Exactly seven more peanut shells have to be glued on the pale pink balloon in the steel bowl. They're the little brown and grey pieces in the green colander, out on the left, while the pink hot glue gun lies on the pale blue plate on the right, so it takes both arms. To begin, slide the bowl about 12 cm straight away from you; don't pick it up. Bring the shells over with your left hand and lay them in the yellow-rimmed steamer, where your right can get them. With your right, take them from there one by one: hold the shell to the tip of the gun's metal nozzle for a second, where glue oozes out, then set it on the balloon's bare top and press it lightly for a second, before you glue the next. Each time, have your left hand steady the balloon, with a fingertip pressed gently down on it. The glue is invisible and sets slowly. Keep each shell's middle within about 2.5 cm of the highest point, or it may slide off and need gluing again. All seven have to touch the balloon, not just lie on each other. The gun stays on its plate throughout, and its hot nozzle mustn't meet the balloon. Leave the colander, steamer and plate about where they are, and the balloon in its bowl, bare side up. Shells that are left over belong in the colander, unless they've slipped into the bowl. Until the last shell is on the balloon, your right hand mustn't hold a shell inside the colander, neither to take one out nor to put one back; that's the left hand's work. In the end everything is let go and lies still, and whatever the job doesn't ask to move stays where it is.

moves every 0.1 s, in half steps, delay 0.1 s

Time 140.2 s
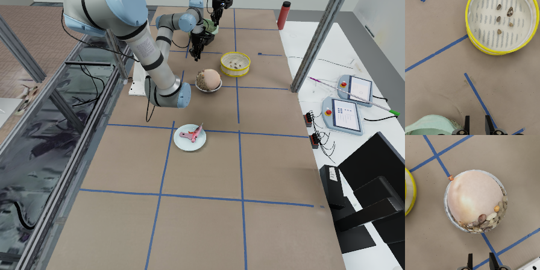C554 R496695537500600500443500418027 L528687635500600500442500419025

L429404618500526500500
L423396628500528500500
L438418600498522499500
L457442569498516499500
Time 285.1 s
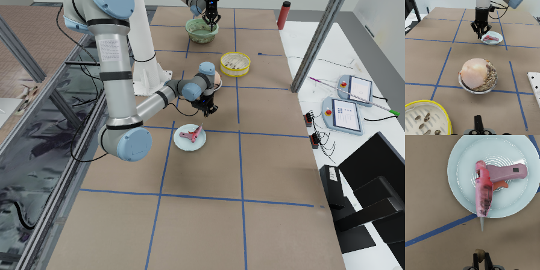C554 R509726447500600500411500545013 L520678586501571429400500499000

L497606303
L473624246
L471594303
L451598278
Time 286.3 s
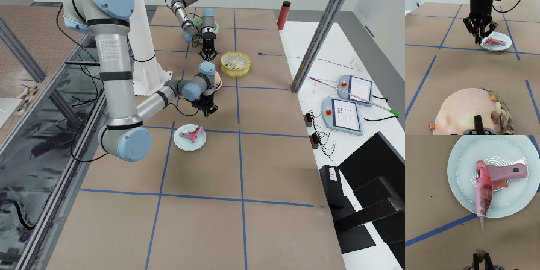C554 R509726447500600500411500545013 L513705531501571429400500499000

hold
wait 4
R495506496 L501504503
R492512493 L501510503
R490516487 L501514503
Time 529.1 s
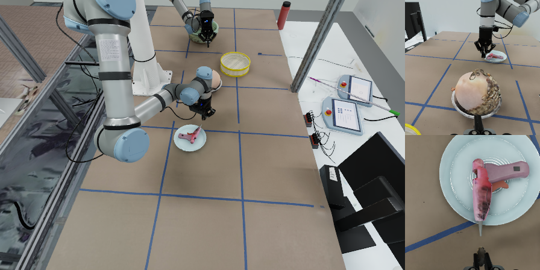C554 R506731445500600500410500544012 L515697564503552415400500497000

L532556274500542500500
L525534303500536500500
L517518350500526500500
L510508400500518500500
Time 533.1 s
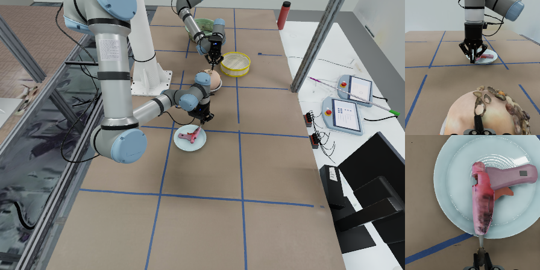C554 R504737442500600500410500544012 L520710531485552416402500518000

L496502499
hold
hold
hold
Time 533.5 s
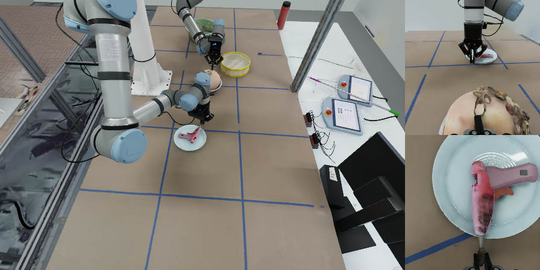C554 R504737442500600500410500544012 L519710531485552416402500518000

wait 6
R502476516501498498490
R504454534501494498490
R507432569501488498490
R507416600501482498490
R510408625501478498490
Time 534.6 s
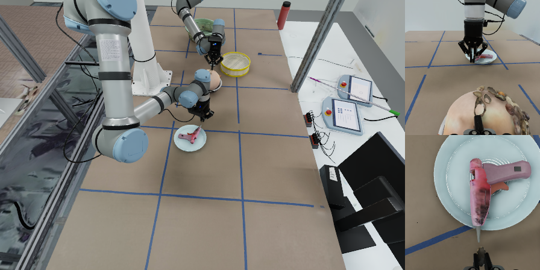C554 R504733446500600500409500542012 L519710531485552416402500518000

R509404639501474498490
R510404648501472496490
R508402652501472496490
R510402653501470496490
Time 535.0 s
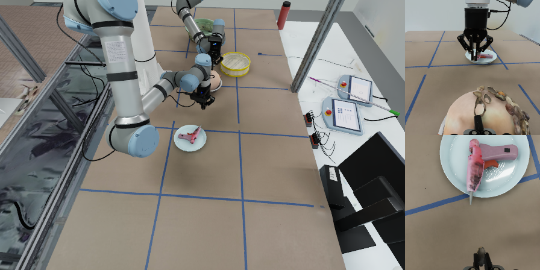C554 R506722462501600501406501533012 L519710531485552416402500518000

R509402655501470496490
R509402655501470498490
R509402655501472498490
R509402655501472498490
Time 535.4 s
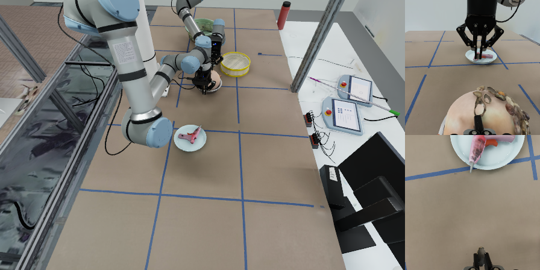C554 R507711480502600501402502521012 L519710531485552416402500518000

R509402655501472496490
R509402655501472496490
R510404653501472496490
R510402653501470498490
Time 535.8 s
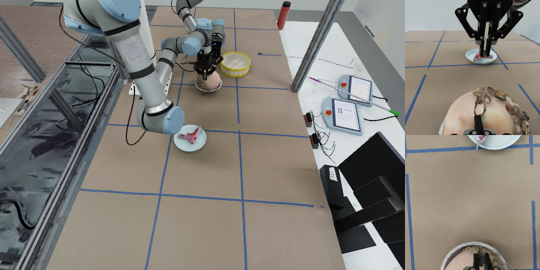C554 R508697501503600503400503508012 L519710531485552416402500518000

R510402653501470498490
R509404650501472498490
R510406648501472498490
R505430612501480498490
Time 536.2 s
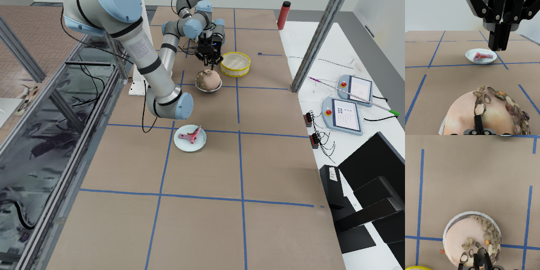C554 R510686519504600503400504496012 L519710531485552416402500518000

R504452575501486498490
R502474544500492500490
R500488522
R500494511
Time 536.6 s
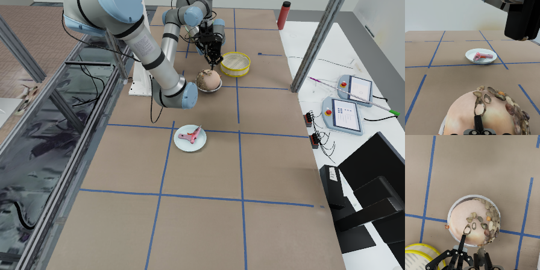C554 R510681528504600504401505491012 L519710531485552416402500518000

R499498504
hold
hold
hold
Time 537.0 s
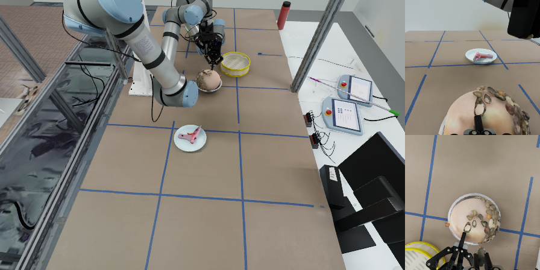C554 R510680529504600504401504490012 L519710531485552416402500518000

hold
R501512498
R501524498
R501536496
R500546496
R500550496501498498490
R500544496
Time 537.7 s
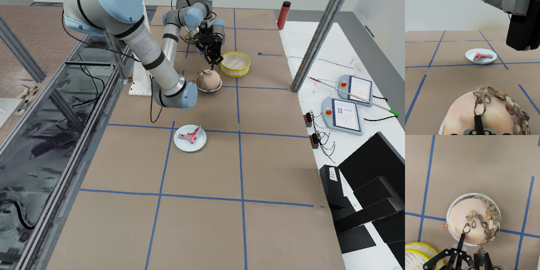C554 R510683529504600504401504490012 L519710531485552416402500518000

R501546496
R501546496
R501548496
R501550496
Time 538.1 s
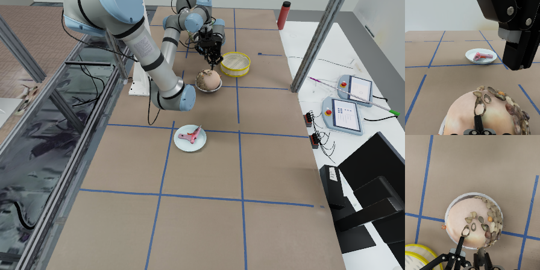C554 R510689529504600504401505489012 L519710531485552416402500518000

R500552494
R500552494
R500542496
R500542496
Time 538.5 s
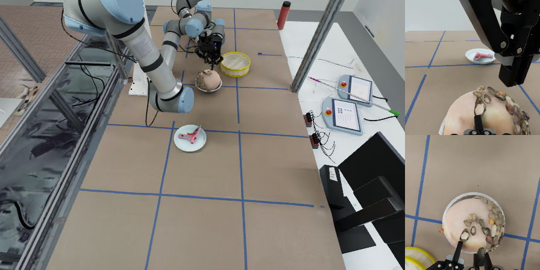C554 R510695528504600505401505489012 L519710531485552416402500518000

R501542496500498500490
R501546496
R501546496
R500546496
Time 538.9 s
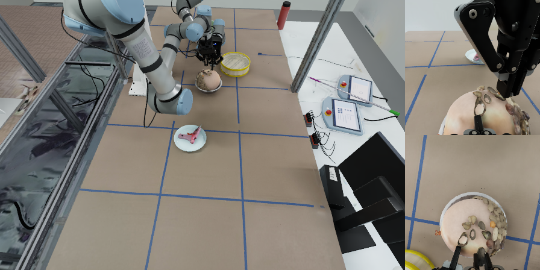C554 R510699528504600505401505488012 L519710531485552416402500518000

R500544496
R500540494
R501532496
R501528496
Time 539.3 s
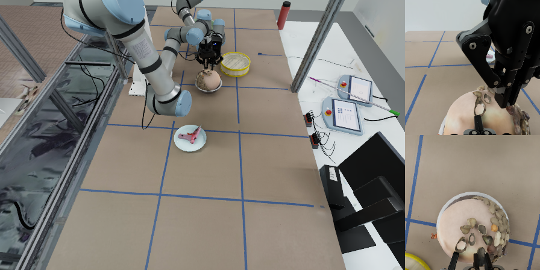C554 R510704528504600505401505488012 L519710531485552416402500518000

R501526496
R501520496
R501518496
R503518499
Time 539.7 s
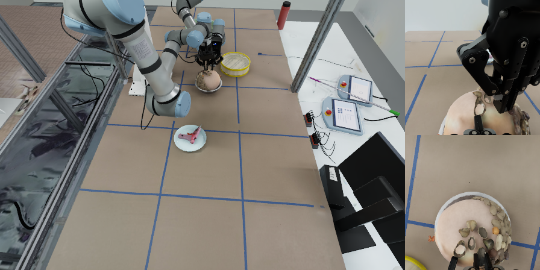C554 R510707528504600505401505488012 L519710531485552416402500518000

R503514499
R503512499
R501510498
R501506498
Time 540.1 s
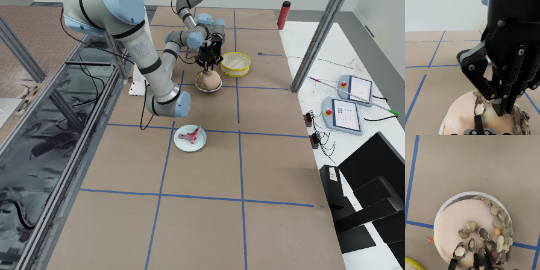C554 R510709528504600505401505488012 L519710531485552416402500518000

R501506498
R501504496
R501502496498500499514
R501502498498500499507
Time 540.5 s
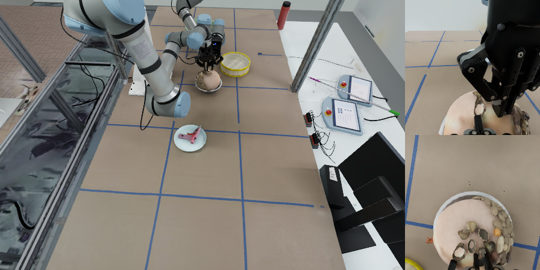C554 R510709528504600505401505488012 L519710531485552416402500518000

R501502498498500499507
R501500498500500500507
hold
hold
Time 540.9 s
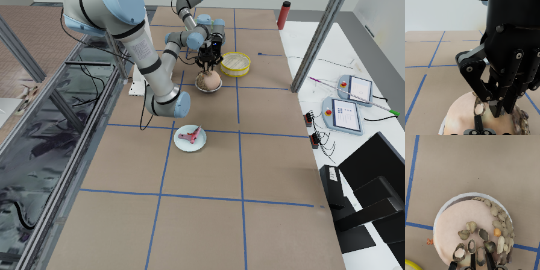C554 R510710528504600504401505488020 L519710531485552416402500518000

hold
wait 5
R500494500
R500492500
R500490500
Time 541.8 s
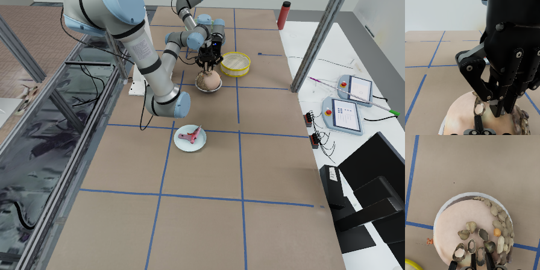C554 R510709528504600505401505488019 L519710531485552416402500518000

R500488500
R500488500
R499486502
R499486502
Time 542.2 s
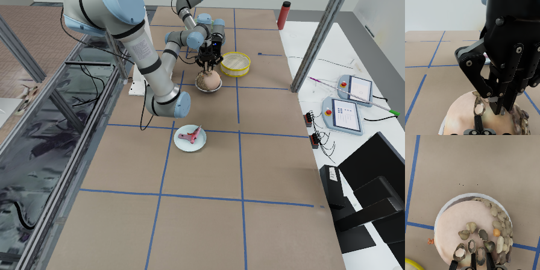C554 R510708527504600504401505488019 L519710531485552416402500518000

R499490502
R499492504
R499496504
R499496504500500500480
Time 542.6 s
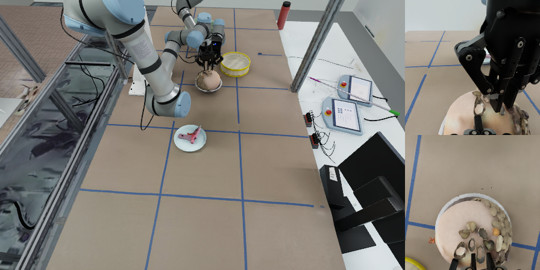C554 R510707527504600504401505488019 L519710531485552416402500518000

R499498504500500500480
R499498502500500500480
hold
R497500501500500500495
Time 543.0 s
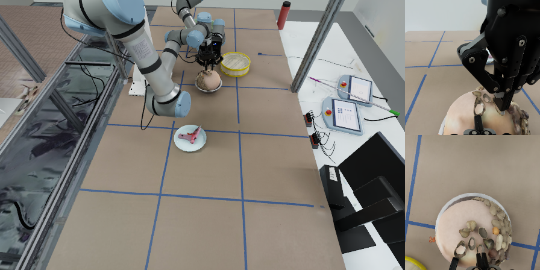C554 R510707527504600504401505488000 L519710531485552416402500518000

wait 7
R501502498
R503504499
R503506499
R503508499
R503508499
R501510498 L500502500
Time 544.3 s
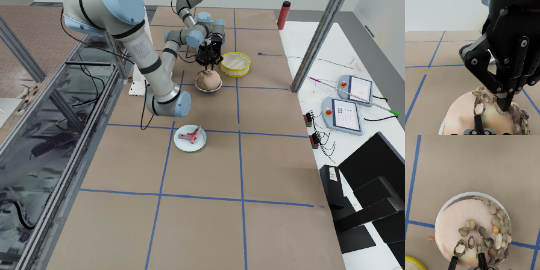C554 R510707528504600505401505488000 L519710531485552416402500518000

R501510498 L500504500
R501510498 L500504500
R501510498 L500506500
R501510498 L500504500
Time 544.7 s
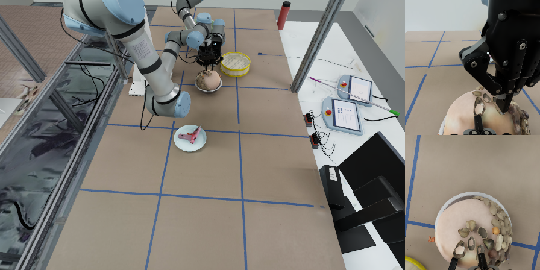C554 R510708528504600505401505488000 L519710531485552416402500518000

R501510498
R501508498
R501508498
R501508498
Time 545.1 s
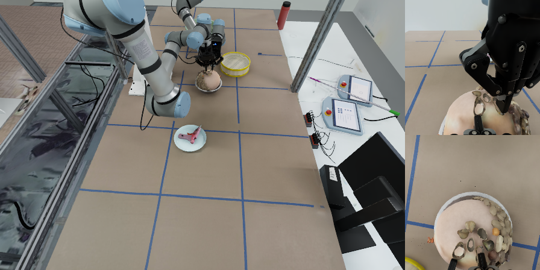C554 R510708528504600505401505488000 L519711531485552416402500518000

R500506500
R500504500
hold
hold
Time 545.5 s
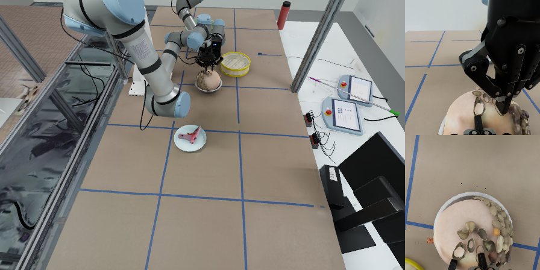C554 R510709528504600504401505488000 L519711531485552416402500518000

hold
hold
hold
hold
hold
hold
hold
hold
R500502500
R500504500
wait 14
R499484497 L500484500
R499468497 L500468500
R501428509497516501532 L508444540
R504392523499530504532 L517424580
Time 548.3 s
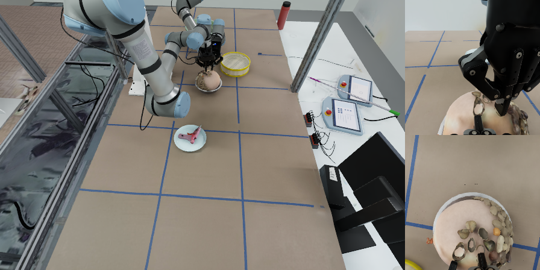C554 R509708527504600504401504488000 L519709531484552416402500518000

R507356525499530502540 L525404616498500499540
R505334519499524502540 L529390639498500499540
R504364512500516500540 L524412613500500500540
R504402506500508500540 L516436579500498500540
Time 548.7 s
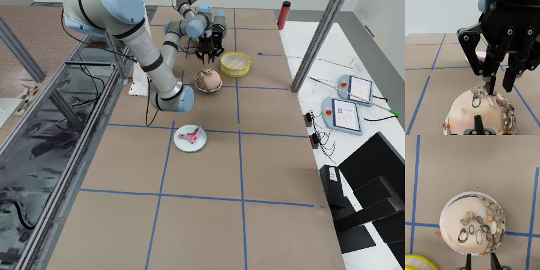C554 R510692530503600503400503499039 L521698544484552416402500518013

R503440503500504500540 L509462547500498500540
R504466501500502500540 L506480524500498500540
R502480501502500501535 L506490511500500500540
R502488501503500499519 L504494506500500500540
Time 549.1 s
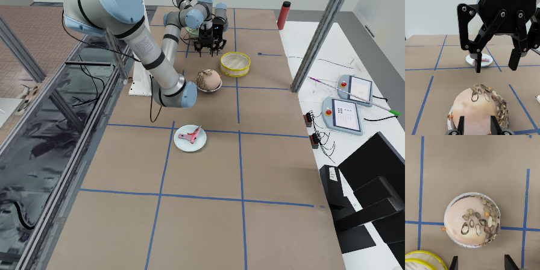C554 R510686530503600502400503501073 L522694549484552416402499518045

R502492501503500499510 L505496504500500500537
R502496501501500498508 L504498501500500500522
L503500499498500499509
L501500498498500499507
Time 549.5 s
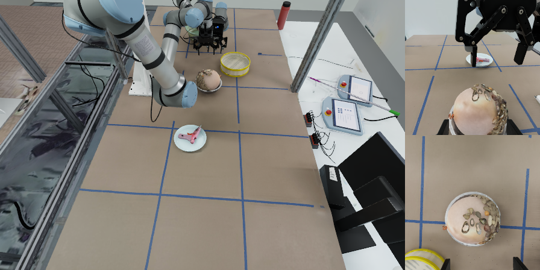C554 R510684530504600503400503501087 L523693550484552416402499518083

hold
hold
hold
hold
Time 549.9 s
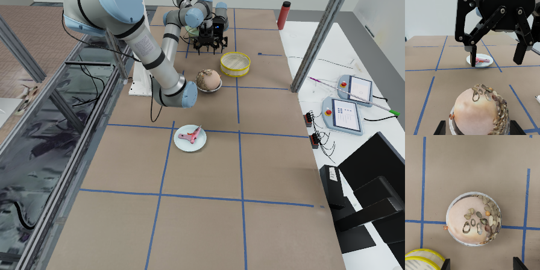C554 R511684530504600503400504501087 L523693550485551415402500518087

hold
L496502499
hold
hold
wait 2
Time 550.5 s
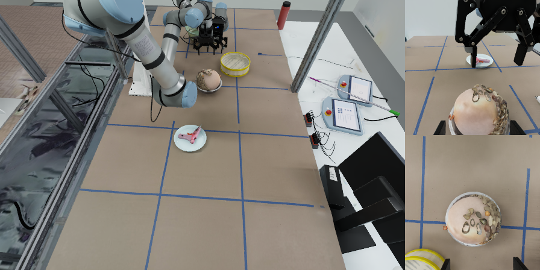C554 R510684531504600503400504501087 L523693550485551415402500518087

hold
hold
hold
hold
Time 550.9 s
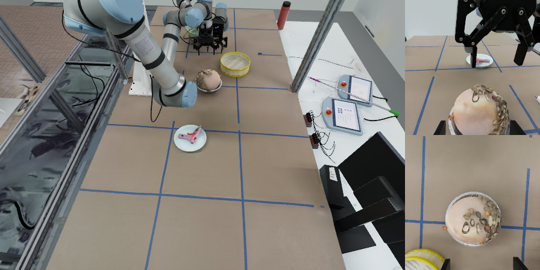C554 R510685531504600503400504501087 L523693550485551415402500518087

hold
hold
hold
hold
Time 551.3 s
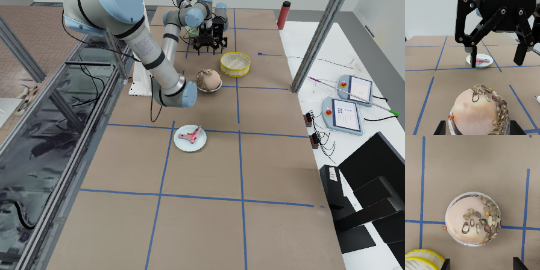C554 R510685531504600503400504501087 L523693550485551415402500518087

hold
hold
hold
hold
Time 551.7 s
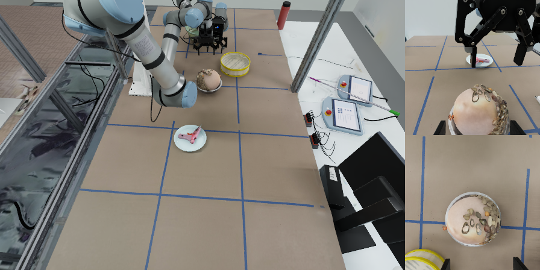C554 R510685530504600503400504501087 L523693550485551415402500518087

done
